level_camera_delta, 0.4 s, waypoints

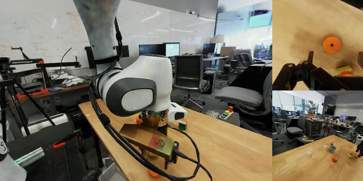R 42 356 307, 0 100 3, -84 -2 53, 80. Camera 403, -2 31 95, 100 6 0

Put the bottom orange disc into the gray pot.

R498529493497500500500
